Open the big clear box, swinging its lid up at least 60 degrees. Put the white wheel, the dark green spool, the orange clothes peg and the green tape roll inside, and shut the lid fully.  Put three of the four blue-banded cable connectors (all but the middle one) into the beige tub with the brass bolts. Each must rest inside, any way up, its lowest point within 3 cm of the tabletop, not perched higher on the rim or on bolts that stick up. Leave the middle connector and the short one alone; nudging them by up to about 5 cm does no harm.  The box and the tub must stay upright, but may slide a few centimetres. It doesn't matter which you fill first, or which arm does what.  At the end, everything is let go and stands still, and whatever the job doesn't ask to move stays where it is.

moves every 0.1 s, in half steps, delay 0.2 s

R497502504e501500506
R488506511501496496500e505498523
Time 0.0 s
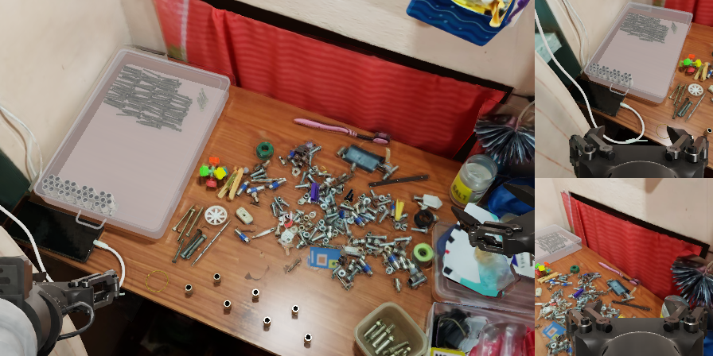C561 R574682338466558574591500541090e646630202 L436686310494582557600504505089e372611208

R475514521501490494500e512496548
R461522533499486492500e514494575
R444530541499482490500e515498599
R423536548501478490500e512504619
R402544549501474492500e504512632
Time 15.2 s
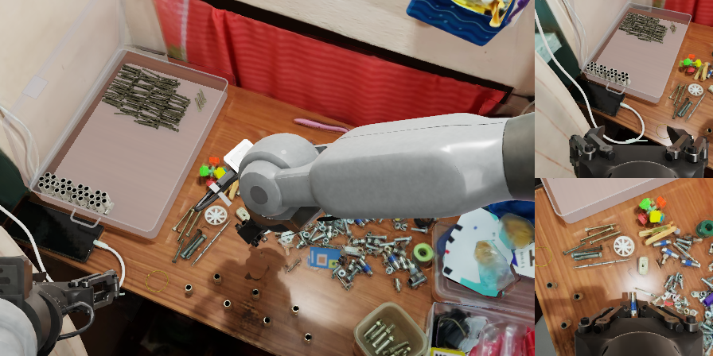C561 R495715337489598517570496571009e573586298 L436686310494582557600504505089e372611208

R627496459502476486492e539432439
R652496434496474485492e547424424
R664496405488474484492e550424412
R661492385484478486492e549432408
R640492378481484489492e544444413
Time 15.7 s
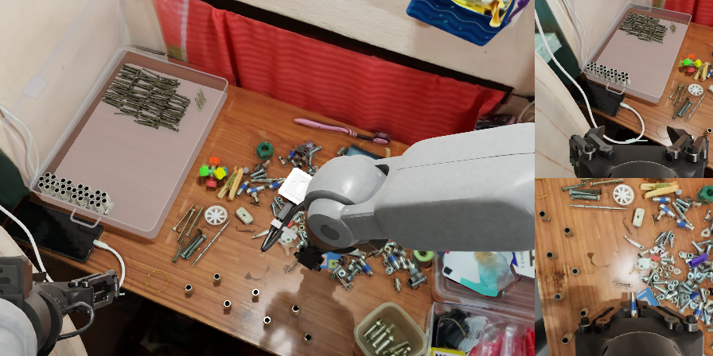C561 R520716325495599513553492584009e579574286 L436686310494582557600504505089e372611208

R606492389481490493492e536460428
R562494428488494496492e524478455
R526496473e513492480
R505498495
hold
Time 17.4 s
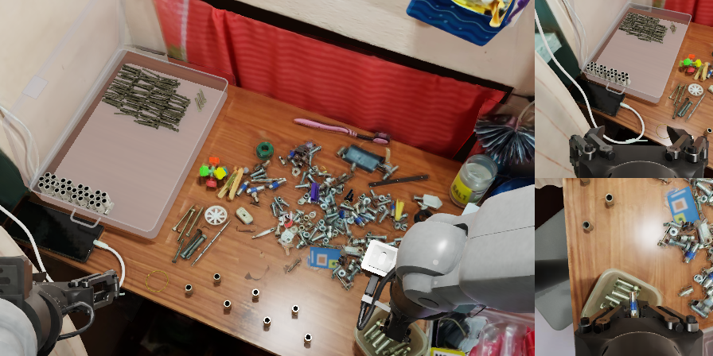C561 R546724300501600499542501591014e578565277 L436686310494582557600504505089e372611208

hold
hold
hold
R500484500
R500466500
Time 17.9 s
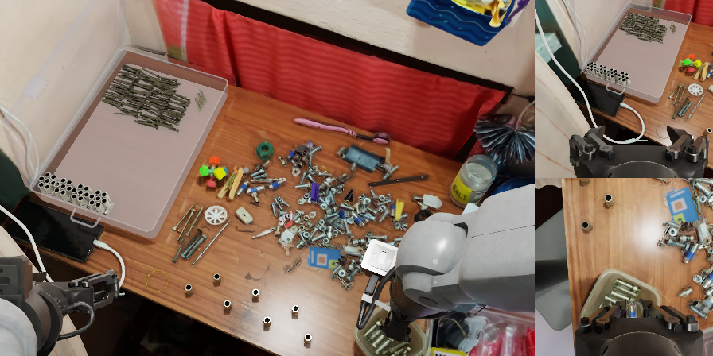C561 R546724301501600499542501591020e578564276 L436686310494582557600504505089e372611208

R513440522502500500528
R527424542502500500528e508458428
R529436550504502501519e496466443
R528456546504502499505
R517480525
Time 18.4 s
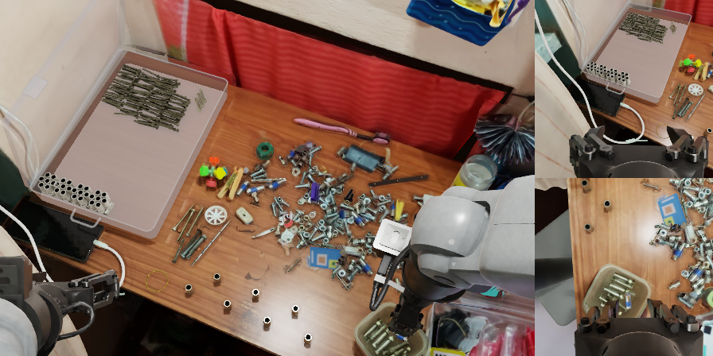C561 R549713303501600497542502591045e580559268 L436686310494582557600504505089e372611208

R508492513
R504498503
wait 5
R501500508502498500500e504502501
R504502527505494505500e520506503
R509504550511488510500e539514507
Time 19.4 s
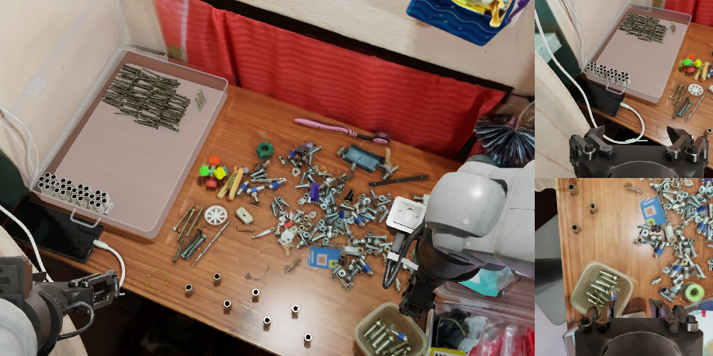C561 R552709308501600499542501591047e581558264 L436686310494582557600504505089e372611208

R519510565514484514500e559524510
R526514572516482516500e573532512
R535520567516482518500e581540511
R541526558514480518500e583546509
R547534543510480514500e580550507
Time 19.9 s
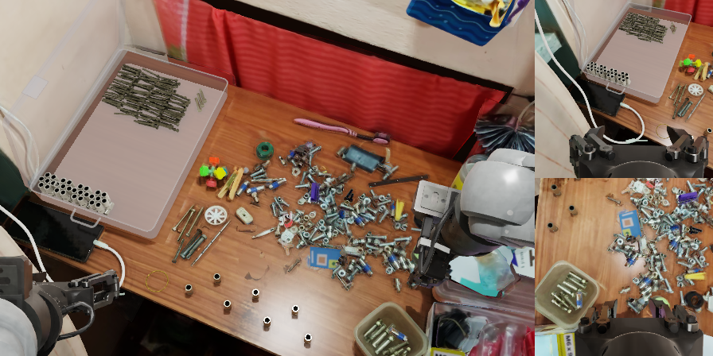C561 R556711323491599511528492596047e592562265 L436686310494582557600504505089e372611208

R547538529509480511500e574550504
R543538514505482511500e563546500
R534532503503488506500e548536501
R522522499501494504500e528524500
R505510497e512510500
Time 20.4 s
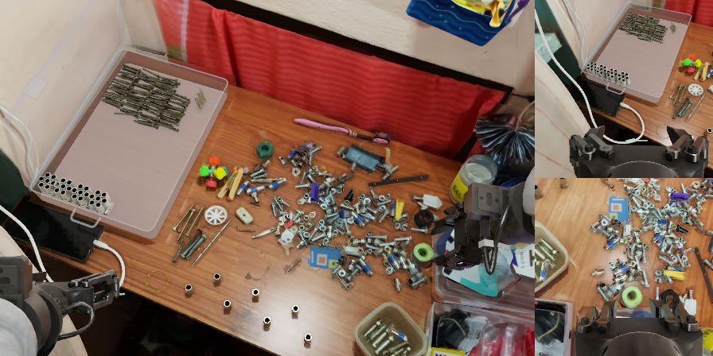C561 R567718332479596516510486598047e609573266 L436686310494582557600504505089e372611208

R502504500
hold
hold
R496502497
R496502497
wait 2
R486512500
R473522502
R478530501e526538518
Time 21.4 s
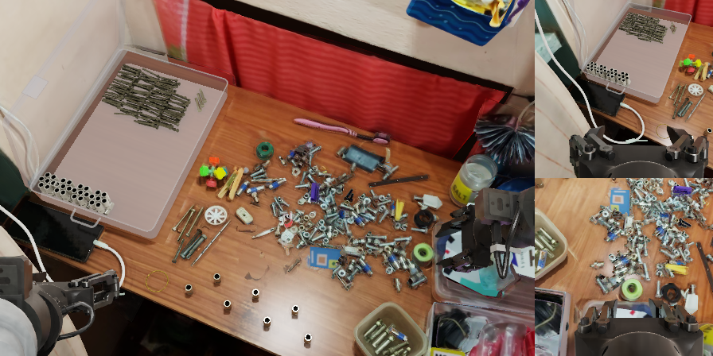C561 R568720332477596516509485599047e613576266 L436686310494582557600504505089e372611208

R488530500e537544511
R490522503
R494514503
R498508502500500500460e518518498
R500504502500500500460e517516496
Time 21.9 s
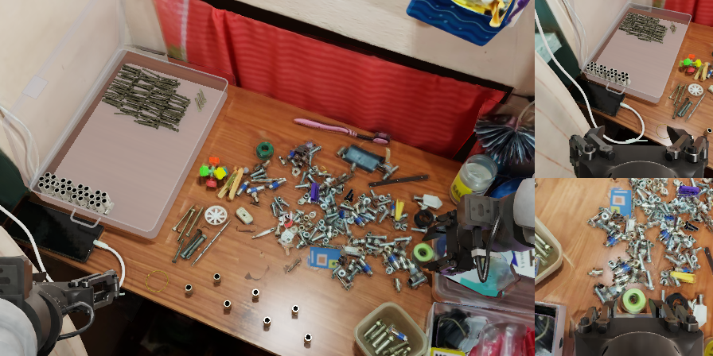C561 R565726333477596516508486599047e616582270 L436686310494582557600504505089e372611208

R498500502500500502463
R500500500500500500465
R500500500500500500465
R500500500500500500465
R500486500
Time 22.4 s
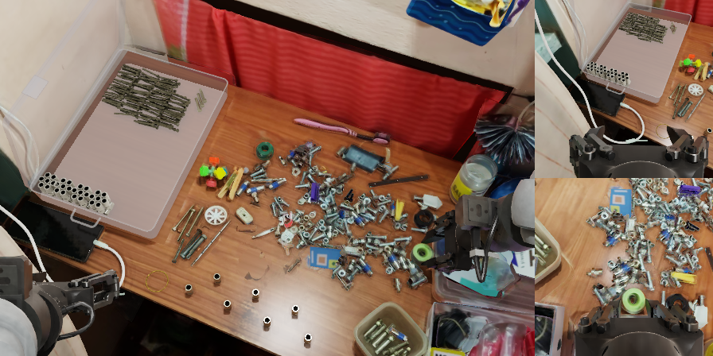C561 R564727333477596516508485599037e618584269 L436686310494582557600504505089e372611208

R500472500
R485446508e514490470
R468428512e512488469
R436420524
R424426526
R422428528
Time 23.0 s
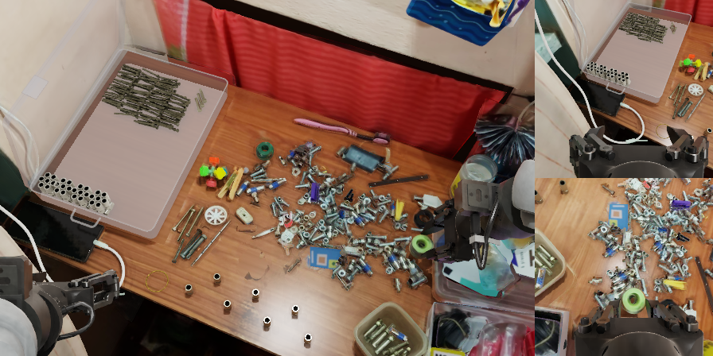C561 R560716334477596515509487599036e619582266 L436686310494582557600504505089e372611208

R426432528
R427434528
R430438525
R449454519e444464509
R466470514e449466503
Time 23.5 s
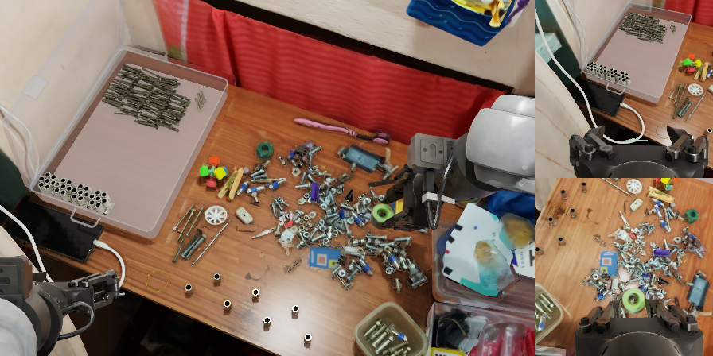C561 R542699340476596516509486599036e610575268 L436686310494582557600504505089e372611208

R489486509
R499494506
hold
hold
hold
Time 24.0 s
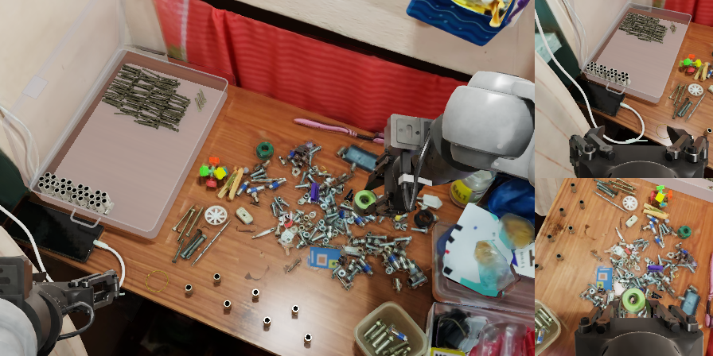C561 R536694342477596516508486599036e602570270 L436686310494582557600504505089e372611208

R495498507502498498490e493498505
R480500526505492495490e483504522
R457506549509482491490e467514546
R429514565514474490490e452526568
R397520575515468490490e440540585
R362528576515464494490e428558597
R333536570516464498490e421576602
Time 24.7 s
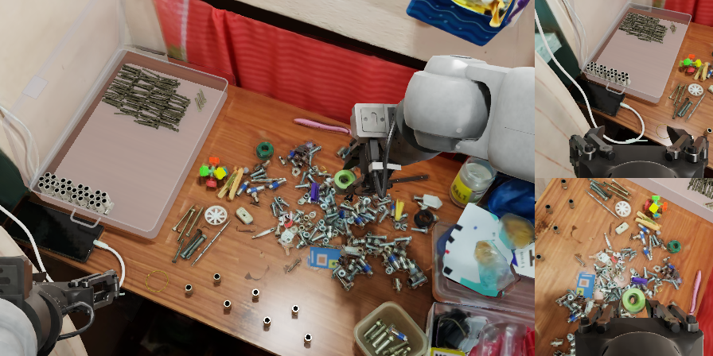C561 R526695353480596521493477597036e595574279 L436686310494582557600504505089e372611208

R309544557514464504490e415594601
R295550539511466510490e415610593
R293554524508472515490e416624583
R305556508504478517490e422630568
R328554501500484518490e428630553
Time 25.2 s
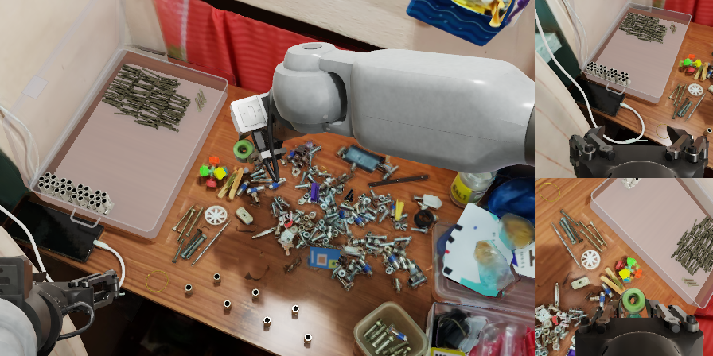C561 R483702370471591528465462586036e577594301 L436686310494582557600504505089e372611208

R355552496498492518490e439622536
R386548492496496516490e450606523
R419540489494498513490e464580513
R452526494495500509490e479550505
R480512497e490522503
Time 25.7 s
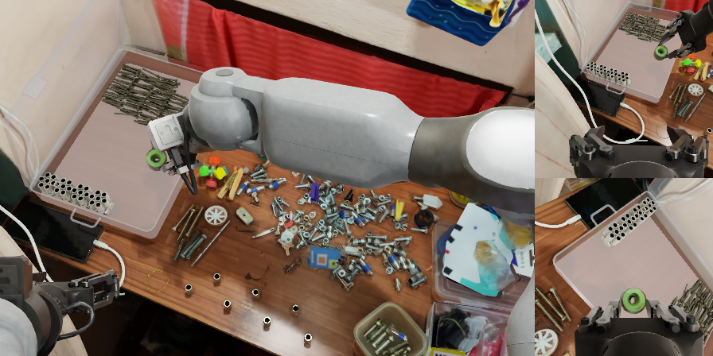C561 R447713372456586526462456582036e562621312 L436686310494582557600504505089e372611208

R494502499
hold
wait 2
R498516500
R498532498
R501544496
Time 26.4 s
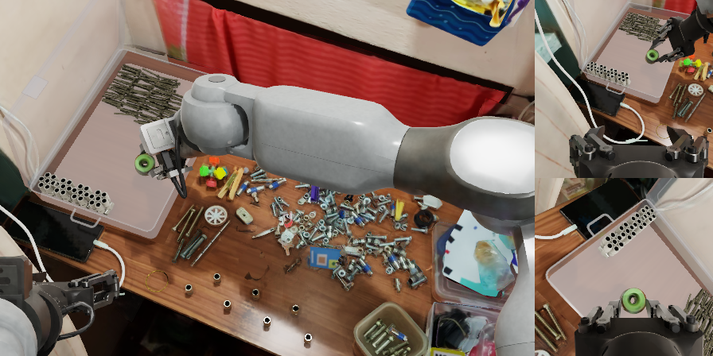C561 R443715372454585525464456582036e560627312 L436686310494582557600504505089e372611208

R501546496
R500530498500500498514
R500514498500500498512
R500502500500500500510
hold
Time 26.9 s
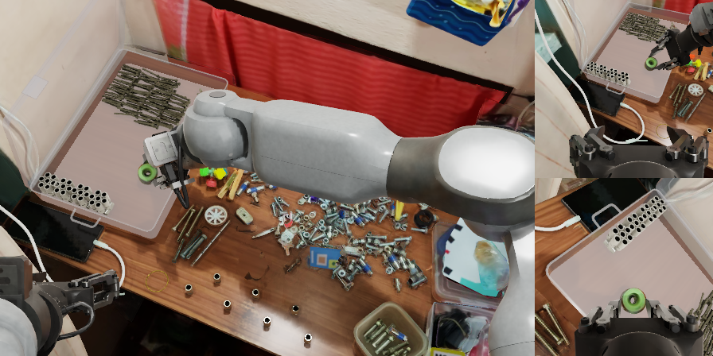C561 R443723371454585525464456582041e559631313 L436686310494582557600504505089e372611208

hold
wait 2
R502484502
R500466500
R524434501500500500473
R549416499500500500473
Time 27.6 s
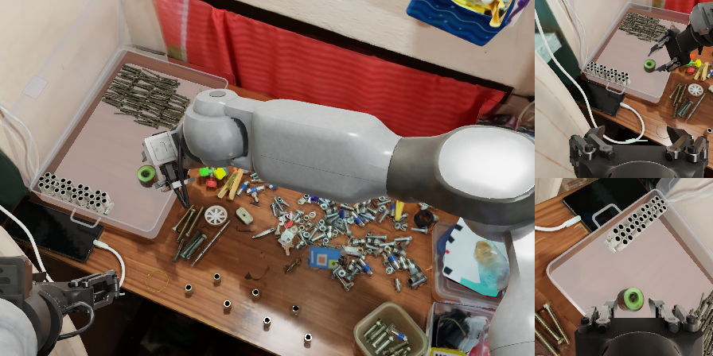C561 R444722371454585524464457582047e560630312 L436686310494582557600504505089e372611208

R574412506502502500481
R582418505502502500495
R566440503
R548456503
R522480499
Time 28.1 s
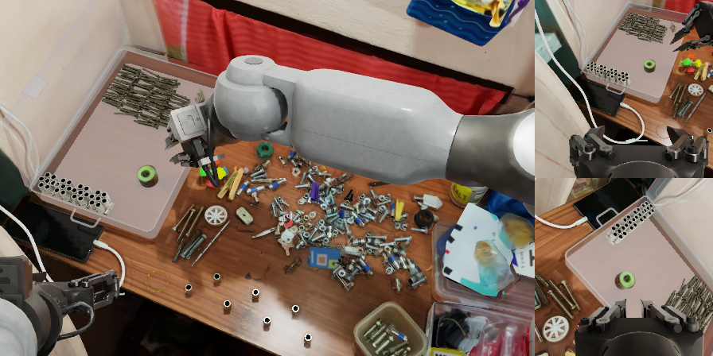C561 R457705371454585525463457582021e572620311 L436686310494582557600504505089e372611208

R508492499
hold
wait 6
R514518498497498494500e494496499
R556560491487496478500e478484501
R610596491477494459500e458470500
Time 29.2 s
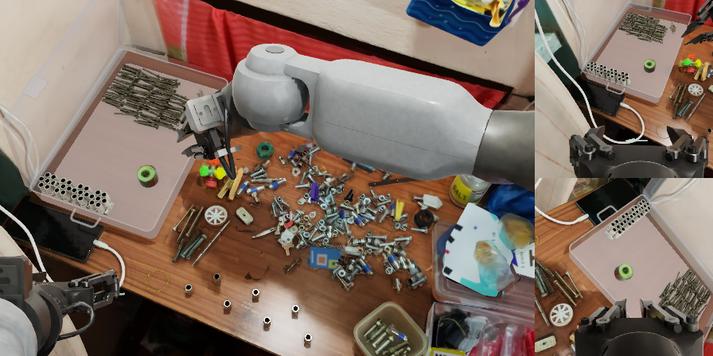C561 R462701371455586524463457583021e577616310 L436686310494582557600504505089e372611208

R660598498473494444500e444462498
R678566510478498440500e440458496
R661526520485500449500e446462493
R606502519490500466500e462474495
R544494514498502486500e482488498
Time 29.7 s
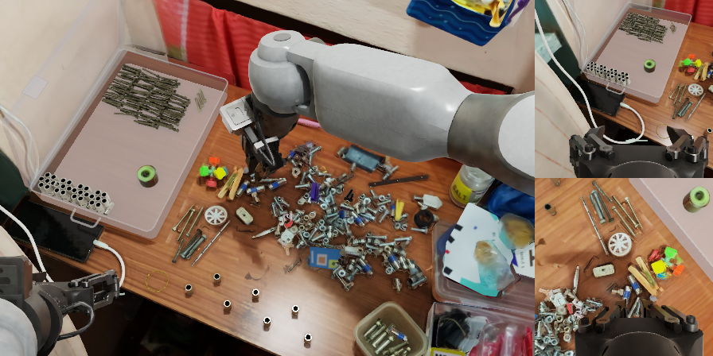C561 R496721367492600503450494586021e568610309 L436686310494582557600504505089e372611208

R505498505
hold
hold
hold
R484522496500508500500
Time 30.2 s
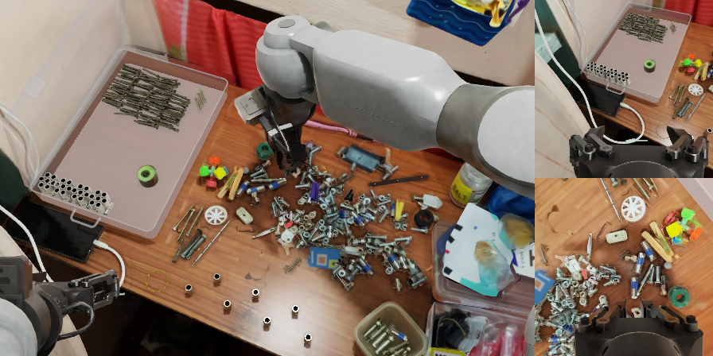C561 R505721369502600500450501587021e564608309 L436686310494582557600504505089e372611208

R473544492500518500500
R477546489500512500500
R489534494
R496520497
R498516500e509524505
R500510500e511522506
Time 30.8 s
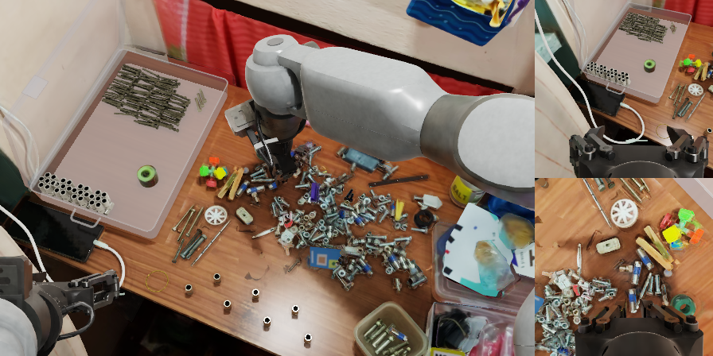C561 R502728368502600501458500591021e561611310 L436686310494582557600504505089e372611208

R498508500
R502504500498500502479
R502502502500500500479
R502502502500500500488
R500502502500500500492
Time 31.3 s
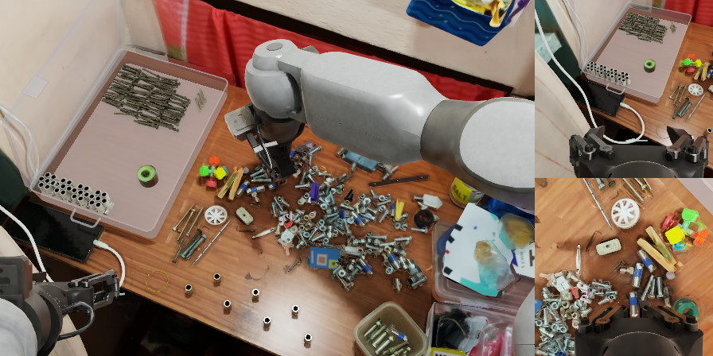C561 R502730368502600500457501590011e563614311 L436686310494582557600504505089e372611208

R500502500500500500492
R500502500500500500492
R500484500
R500468500
R510440483
R523422465
R525434465
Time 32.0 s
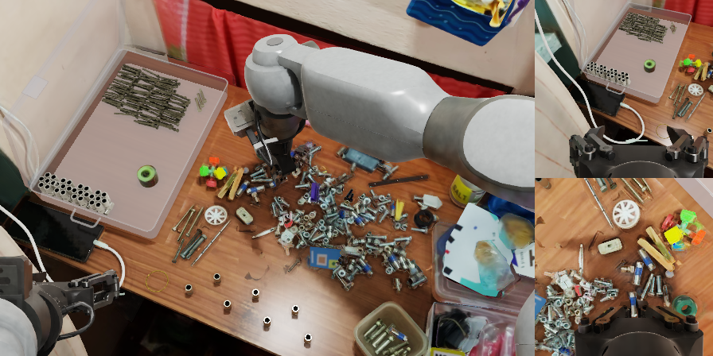C561 R502726367503600500458501591009e564612310 L436686310494582557600504505089e372611208

R522456475
R512482484
R505492495
hold
hold
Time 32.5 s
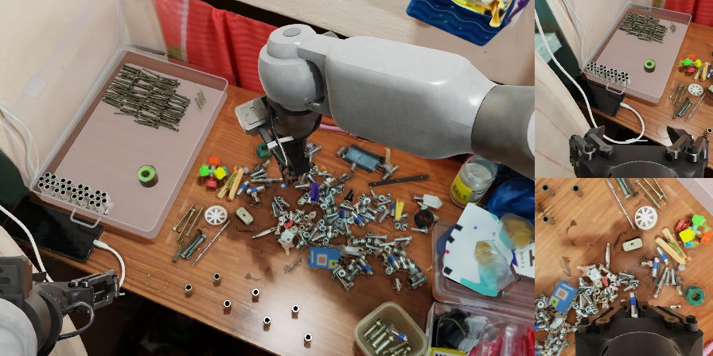C561 R507715361502600500457501591009e572603306 L436686310494582557600504505089e372611208

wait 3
R509500495e506498499
R533498480498494498492e527490492
R571498455495488495492e553480483
R601498429491482493492e579472470
R618498403487478492492e596470459
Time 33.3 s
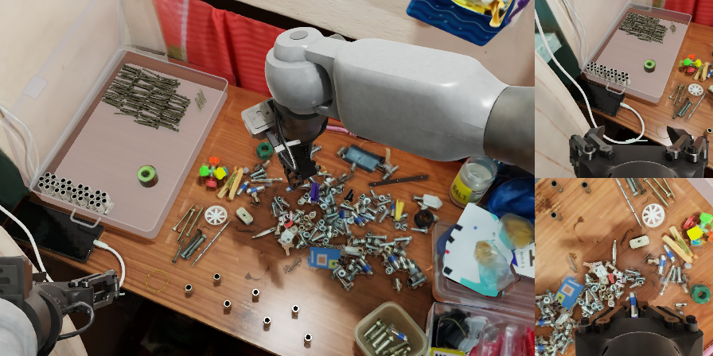C561 R511715358503600499455502589009e577601305 L436686310494582557600504505089e372611208

R620498377484474496492e610474448
R615498356482472500492e618478437
R601498340479472503492e614488431
R583498338481470505492e609498428
R562500345485472508492e596506430
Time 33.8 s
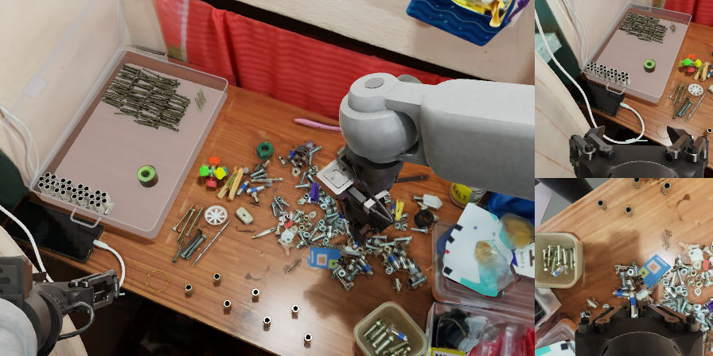C561 R537715329508599488436515575009e599596294 L436686310494582557600504505089e372611208

R539498362487474508492e579512440
R525498390489480509492e557514453
R513498433493488505492e534510470
R507500475e514504488
R503500496
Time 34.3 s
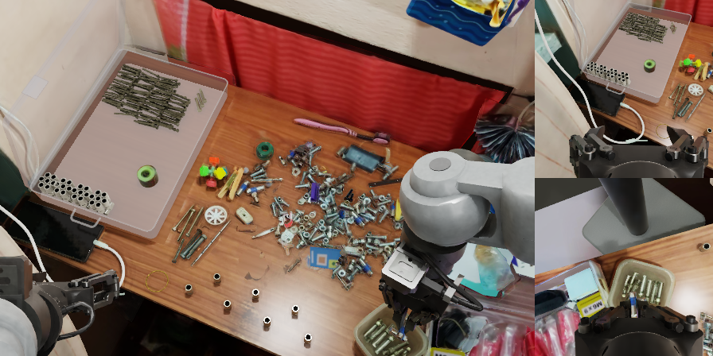C561 R549715296506597478420518558009e619597280 L436686310494582557600504505089e372611208

hold
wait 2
R502510500
R502520500
R502534498
R502544498e481498518
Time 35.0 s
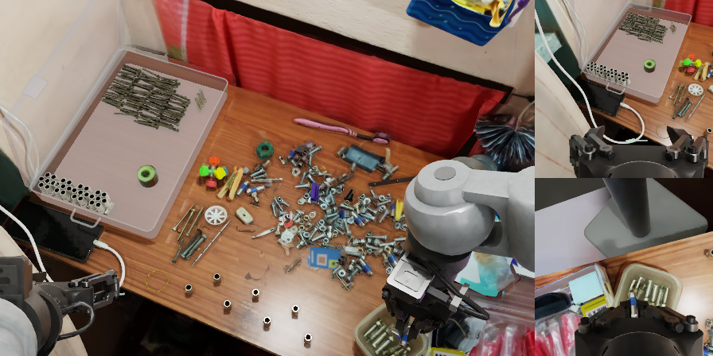C561 R549716294506597478419518556009e620597279 L436686310494582557600504505089e372611208

R505538497e481496518
R506530497
R504516499500500500514
R502508498498500500512
R500502498498500500510
